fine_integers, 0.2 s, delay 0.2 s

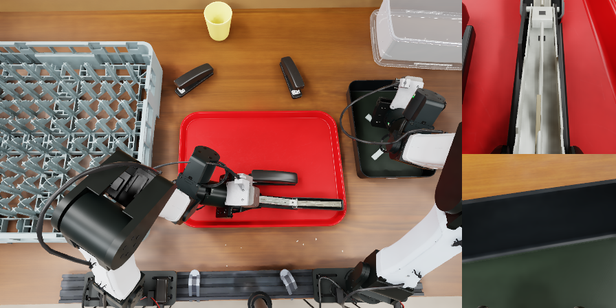R 444 -392 26, 77 -17 -62, -20 -98 2, 39. L 191 -32 17, -8 -88 -47, -100 9 0, 29. Camera 64 30 785, 31 0 -95, -2 -100 0
44443,-39197,2593,27234,-2700,13185,3880,19122,-3168,1656,14735,-16173,8887,2883

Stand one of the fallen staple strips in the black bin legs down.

44395,-39865,1755,26811,-3405,13838,3360,18861,-3057,1559,14662,-16223,8757,0
